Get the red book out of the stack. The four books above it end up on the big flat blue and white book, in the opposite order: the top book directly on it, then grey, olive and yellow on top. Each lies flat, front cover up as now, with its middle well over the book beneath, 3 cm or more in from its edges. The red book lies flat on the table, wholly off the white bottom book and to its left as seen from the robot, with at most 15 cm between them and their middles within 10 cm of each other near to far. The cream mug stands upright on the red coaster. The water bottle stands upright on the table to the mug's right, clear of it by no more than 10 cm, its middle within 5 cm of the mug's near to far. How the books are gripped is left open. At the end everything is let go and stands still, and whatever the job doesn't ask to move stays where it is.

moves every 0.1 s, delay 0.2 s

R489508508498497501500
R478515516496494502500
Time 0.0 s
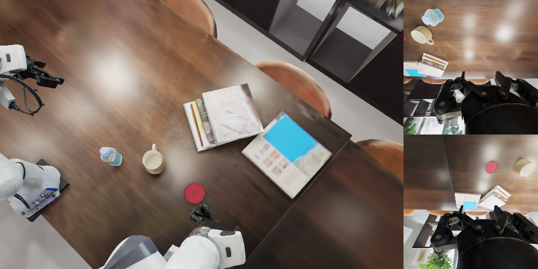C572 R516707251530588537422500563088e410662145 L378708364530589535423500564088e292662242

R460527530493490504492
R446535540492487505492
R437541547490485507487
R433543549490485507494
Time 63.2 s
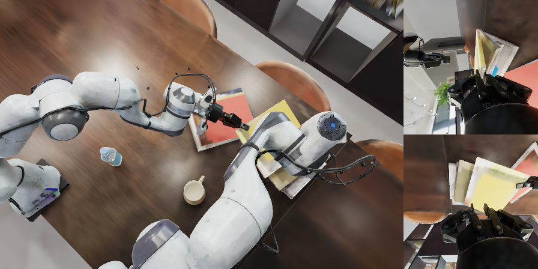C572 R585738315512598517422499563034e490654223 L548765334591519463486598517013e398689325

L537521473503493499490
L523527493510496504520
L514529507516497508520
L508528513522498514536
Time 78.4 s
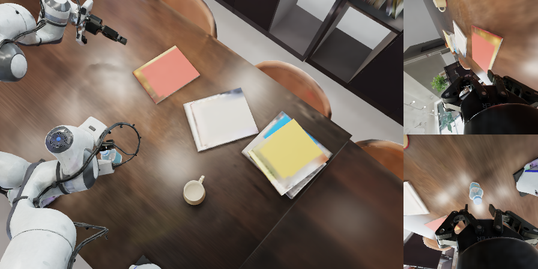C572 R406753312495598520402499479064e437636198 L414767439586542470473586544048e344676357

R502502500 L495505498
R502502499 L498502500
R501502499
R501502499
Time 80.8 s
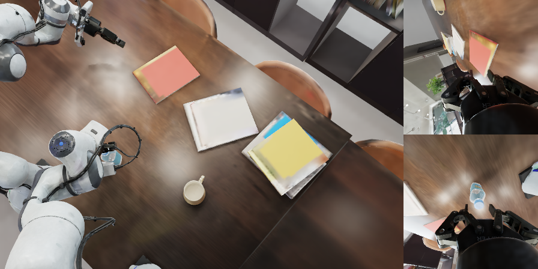C572 R405762313496598522402501479064e439637205 L412770437584546470469585543048e343675357

R499510500
R500506499
R500502499
hold
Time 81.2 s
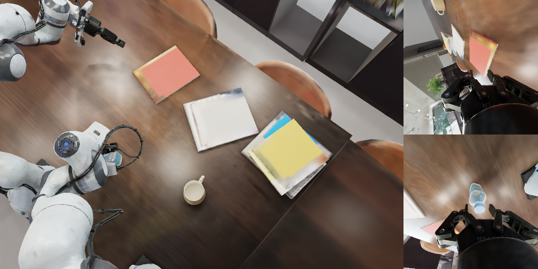C572 R405766313495598521402499479064e442638210 L412770437584546470469585543048e343675357

hold
hold
R502499499500501500460
R502499499500501500460
R502499499500501500460
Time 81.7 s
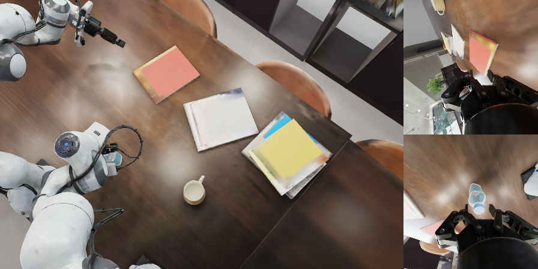C572 R405767313495598521402499479064e442638210 L412770437584546470469585543048e343675357

R501499499500500500460
R500500499500500500468
R501500499500500500470
R501500499500500500470
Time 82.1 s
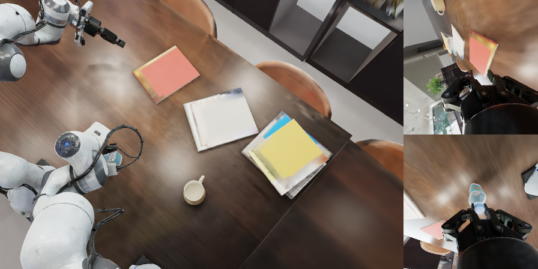C572 R405767313495598521402499480030e442638210 L412770437584546470469585543048e343675357

R501500499500500500470
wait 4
R511490493
R521480488
R539464479
R553449473501499496490
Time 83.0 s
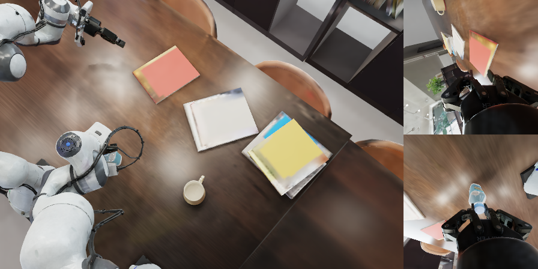C572 R405767313493598520402497481030e441638208 L412770437584546470469585543048e343675357

R561437469502499495490
R560430465502499496490
R557432462502498497490
R556437461502498499490
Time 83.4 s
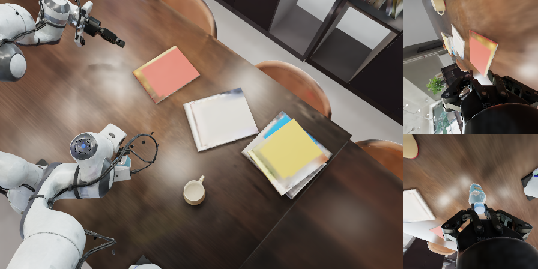C572 R421757307494598519402498482030e436637193 L412770437584546470469585543048e343675357

R558450459502498500490
R560461459501497501490
R563476457501497502490
R567485457500497502490
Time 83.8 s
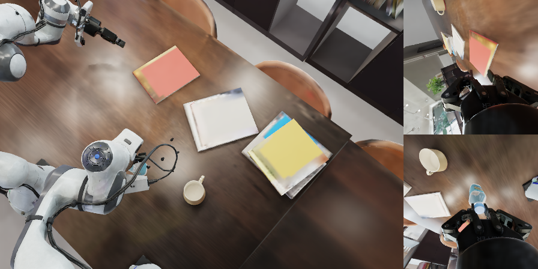C572 R441740297497598520402501482030e431640171 L412770438584546470469585543048e343675357

R572491456
R575493455
R575494455
R575493455
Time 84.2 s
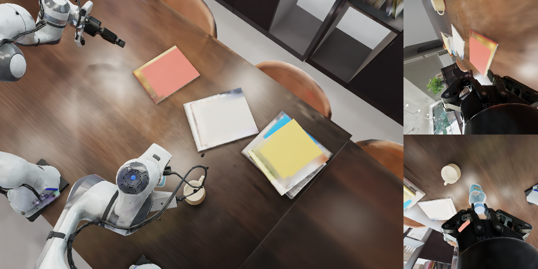C572 R461737285495598521402499482030e429643161 L412769438584546470469585543048e343675357

R575493456
R575493456
R575493456
R575494457
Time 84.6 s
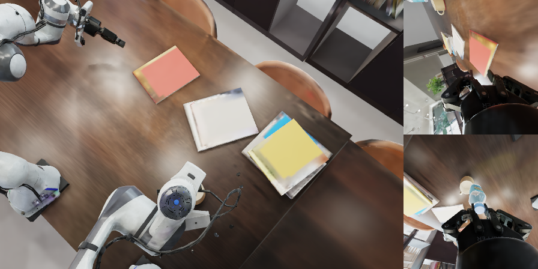C572 R482737275495598521402499482030e428645159 L412769438584546470469585543048e343675357

R572496460
R571499464498497500490
R558517474497497501490
R545535482496497501490
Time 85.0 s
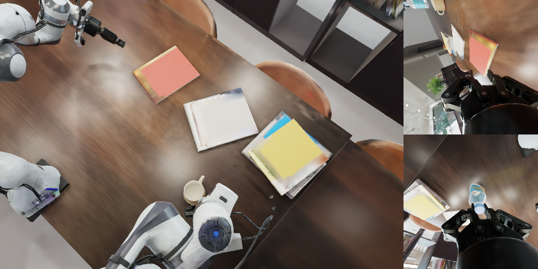C572 R506736260497597524402501482030e429644160 L412769438584546470469585543048e343675357

R531554492496498501490
R520567497495498500490
R512566499496497500490
R507560500497497501490
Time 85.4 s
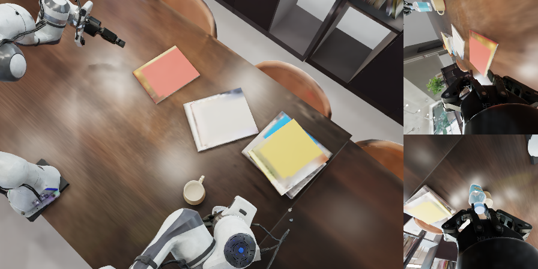C572 R517745254496597524402501482030e434641165 L412769438584546470469585543048e343675357

R505538502498497501490
R505519504
R506506505
R505500506
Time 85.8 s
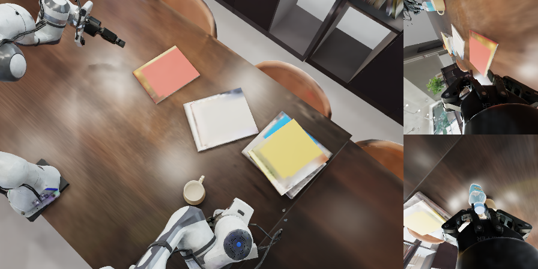C572 R518761253497598521402500482030e443637174 L412769438584546470469585543048e343675357

R505498505
R505498505
R505498505
R505499504
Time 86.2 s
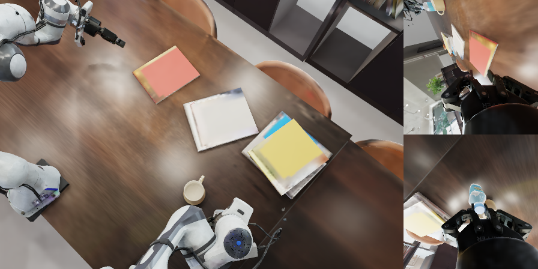C572 R518763253496598520402500481030e444637175 L412770438584546470469585543048e343675357

R503501502
R502502500
R500502499
R500502499
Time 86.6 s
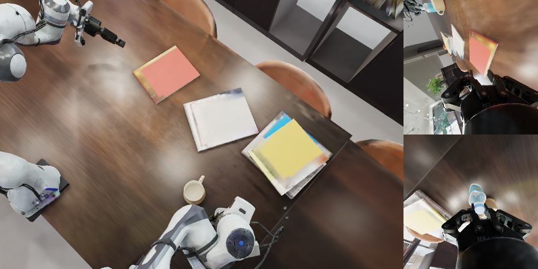C572 R519762254496598522402501480030e445637175 L412770438584546470469585543048e343675357

hold
hold
R498499500
R499498500
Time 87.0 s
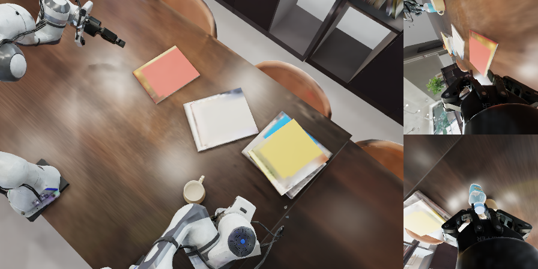C572 R520763254496598520402500480030e446637176 L412770438584546470469585543048e343675357

R499498500
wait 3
R499503500
R499506500
R499510500
R499514500
